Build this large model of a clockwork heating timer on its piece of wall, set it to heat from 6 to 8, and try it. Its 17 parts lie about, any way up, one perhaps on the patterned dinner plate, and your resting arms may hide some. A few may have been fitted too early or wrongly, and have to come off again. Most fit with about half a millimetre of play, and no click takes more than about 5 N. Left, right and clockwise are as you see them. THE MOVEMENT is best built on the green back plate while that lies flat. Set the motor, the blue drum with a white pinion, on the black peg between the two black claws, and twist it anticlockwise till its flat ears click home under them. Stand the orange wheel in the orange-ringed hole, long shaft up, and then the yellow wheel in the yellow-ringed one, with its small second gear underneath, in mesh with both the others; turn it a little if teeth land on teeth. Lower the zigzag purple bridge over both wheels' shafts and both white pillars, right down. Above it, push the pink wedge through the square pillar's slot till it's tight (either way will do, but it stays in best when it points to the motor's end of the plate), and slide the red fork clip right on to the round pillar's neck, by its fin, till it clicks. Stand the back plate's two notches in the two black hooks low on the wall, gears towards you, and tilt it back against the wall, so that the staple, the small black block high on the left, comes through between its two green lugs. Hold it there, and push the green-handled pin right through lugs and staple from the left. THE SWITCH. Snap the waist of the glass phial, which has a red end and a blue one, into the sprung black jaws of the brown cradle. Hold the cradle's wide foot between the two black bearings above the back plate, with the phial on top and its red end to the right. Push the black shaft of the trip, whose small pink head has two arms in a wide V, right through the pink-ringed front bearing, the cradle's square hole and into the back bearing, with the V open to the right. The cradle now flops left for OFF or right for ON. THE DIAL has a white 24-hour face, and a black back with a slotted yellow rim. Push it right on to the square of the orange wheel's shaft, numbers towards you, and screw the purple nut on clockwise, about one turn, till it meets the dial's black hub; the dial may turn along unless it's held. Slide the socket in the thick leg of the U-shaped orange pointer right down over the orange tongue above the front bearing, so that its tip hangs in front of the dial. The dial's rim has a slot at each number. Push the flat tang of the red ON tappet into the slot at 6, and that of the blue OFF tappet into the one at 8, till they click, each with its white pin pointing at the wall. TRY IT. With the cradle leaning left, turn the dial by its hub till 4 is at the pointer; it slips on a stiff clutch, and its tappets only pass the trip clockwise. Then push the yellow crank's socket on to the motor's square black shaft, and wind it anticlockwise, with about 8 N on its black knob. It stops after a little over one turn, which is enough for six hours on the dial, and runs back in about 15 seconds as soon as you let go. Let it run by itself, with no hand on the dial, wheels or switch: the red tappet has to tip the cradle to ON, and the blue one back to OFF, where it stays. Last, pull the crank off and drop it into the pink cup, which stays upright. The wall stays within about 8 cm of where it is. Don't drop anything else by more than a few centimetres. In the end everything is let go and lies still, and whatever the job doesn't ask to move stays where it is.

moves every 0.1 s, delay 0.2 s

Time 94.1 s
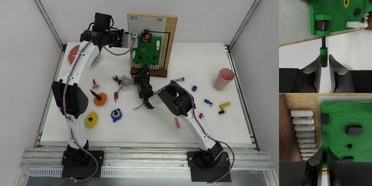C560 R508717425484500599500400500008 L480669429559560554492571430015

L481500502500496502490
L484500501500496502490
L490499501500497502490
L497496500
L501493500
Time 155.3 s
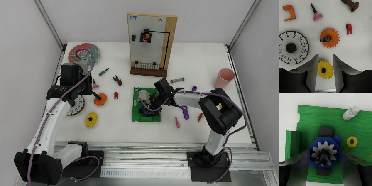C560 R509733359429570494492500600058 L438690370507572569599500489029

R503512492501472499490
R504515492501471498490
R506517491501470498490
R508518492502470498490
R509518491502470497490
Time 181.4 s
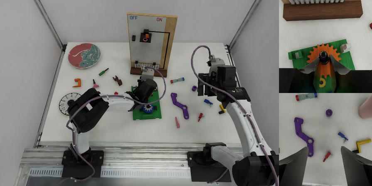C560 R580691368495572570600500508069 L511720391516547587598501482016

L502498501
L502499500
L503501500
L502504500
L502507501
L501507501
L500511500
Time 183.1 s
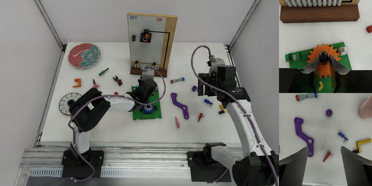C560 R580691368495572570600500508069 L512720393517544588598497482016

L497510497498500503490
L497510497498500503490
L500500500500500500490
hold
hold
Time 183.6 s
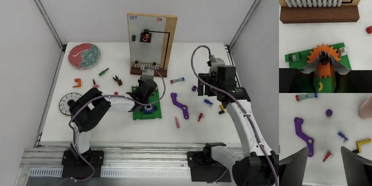C560 R580691368495572570600500508069 L512720393517543589598497482016

hold
L500496500
L500491500
L500491500
L500491500
L500491500
L500491500
L500491500
L500492500
L500492500
L500492500
L501492501
L503490502502500497490
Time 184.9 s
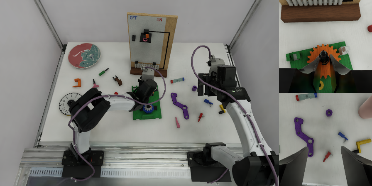C560 R580691368495572570600500508069 L512721392516545588598499482016

L503491503502500497490
L503492503502500497490
L503493503502500497490
L504494502502500498490
L504495502502500498490
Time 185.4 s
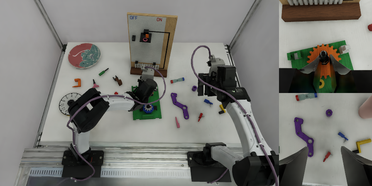C560 R580691368495572570600500508069 L512720392516546587598499482016

L503495503
L502496503
L501497502
L501498501
hold
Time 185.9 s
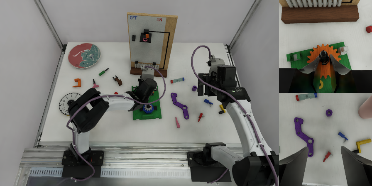C560 R580691368495572570600500508069 L512719392517544588598498482016

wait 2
L499502499
L497503497500500502490
L497503497
L497503498
L497503498
L497503498
L497503498
L497503498
L497503498
L497503498
L497503498
L497503498
L497504498
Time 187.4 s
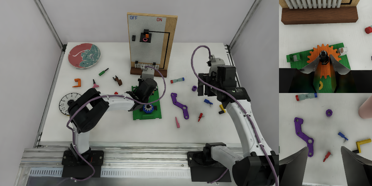C560 R580691368495572570600500508069 L512718392517544588598498482016

L497504497
L498504498
L499502498
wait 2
L501502499
L501503498
L500506499
L500509499
L500509500
L501510500
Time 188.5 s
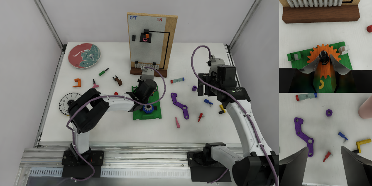C560 R580691368495572570600500508069 L512719392517544588598499482016

L501513501
L501514500
L501514500
L500514500
L500514500
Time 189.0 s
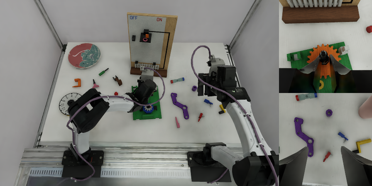C560 R580691368495572570600500508069 L512719392517543589598497482016

L500515500
L500515499
L500515499
L499512499
L499509499
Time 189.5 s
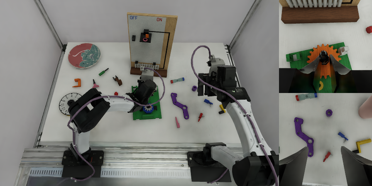C560 R580691368495572570600500508069 L512720392517542589598497482016

L499509499
L499509499
L499509498
L499509498497501501490
L499509498497501501490
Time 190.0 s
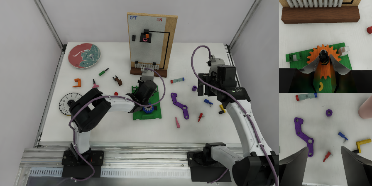C560 R580691368495572570600500508069 L512720392516542589599498483017

L499504498497501501490
L499499498497501501490
L499499498497501502490
L499499498497502502490
L499499498497501502490
L499499498497501501490
L499499498497501501490
L499499498497501501490
L499499498497501502490
L499499498
L500496499
L500496499
L500496500
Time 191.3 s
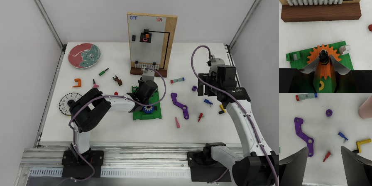C560 R580691368495572570600500508069 L512721392516544588598500482017

L499496500
L499497500
L500497500
L501497500
L501497501
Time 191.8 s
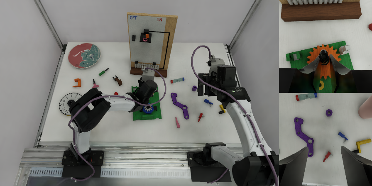C560 R580691368495572570600500508069 L512721391516545588598500482017

L501497501
L501497501
L501497501
L501497501
L501497501
L501498501
L501498501
L501497501
L501498500
L500495500502500499490
L499493499503500499490
L498494499503500499490
L497495500503499499490
L499497501503499499490
L500497502503499499490
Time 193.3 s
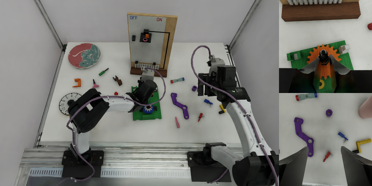C560 R580691368495572570600500508069 L511720391517545588598499482017

L500497502503499499490
L500497502503499499490
L500497502
L500497502
L499497502
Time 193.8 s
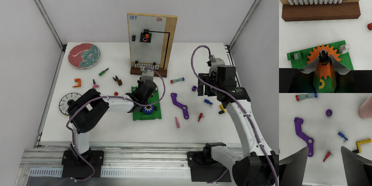C560 R580691368495572570600500508069 L511720391517544588598499482017

L499499501
hold
hold
hold
L500502499
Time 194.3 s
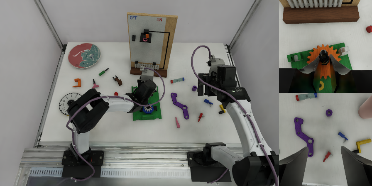C560 R580691368495572570600500508069 L511719392517542589598498482017

L500502499
L500502499
L500502499
L500502499
L500502499
L500502499
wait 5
L500504499
L500506499
L500508499
L500510500
L501511501
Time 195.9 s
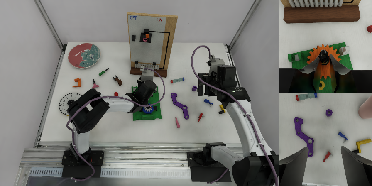C560 R580691368495572570600500508069 L511719391516542589598499482017

L502511501
L503510502
L502510502
L502510501
L501509501
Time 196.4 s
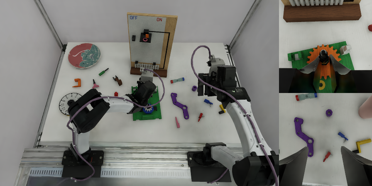C560 R580691368495572570600500508069 L511720391516542589598499483017

L501509501
L501509501
L501509500
L500507500
L499503501
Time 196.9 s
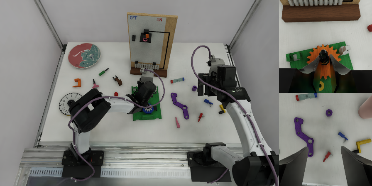C560 R580691368495572570600500508069 L511721391517542589598498482017

L499502500
L499502500
L499502500
L499502500
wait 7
L500502500499500500514
L500502500499500500512
L500502499499500500511
L501498499
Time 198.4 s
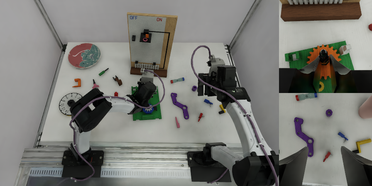C560 R580691368495572570600500508069 L511723391516542589598499482022

L501494500
L501494500
L501494501
L502493501
L502493501
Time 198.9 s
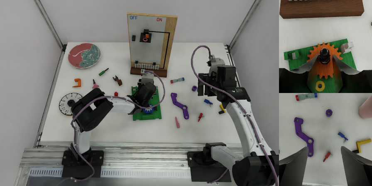C560 R580691368495572570600500508069 L511725391516543589598500482028

L502493501
L502492501
L502492502
L502492502
L502493502
L502494502
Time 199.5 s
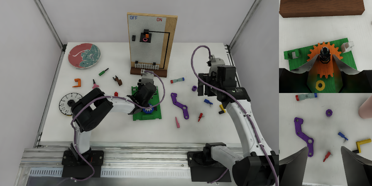C560 R580691368495572570600500508069 L511725390516544588598500482028

L502496501
L502497501
L501497501
L501497502
L501498501
L501498501
hold
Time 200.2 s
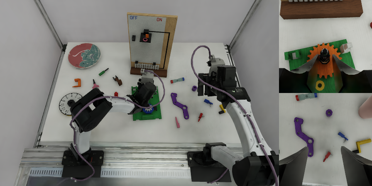C560 R580691368495572570600500508069 L511723391516543589598499482028

hold
L498495488
L495489475
L481483466496495498510
L468484459490490497510
L445498468482480495508
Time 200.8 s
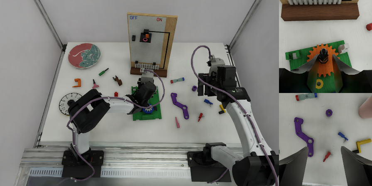C560 R580691368495572569600500508069 L512719389518542589598496482029

L427513478475473494500
L415532482470467494500
L408542484466463493500
L412540475466462491500
L419533467467461488500
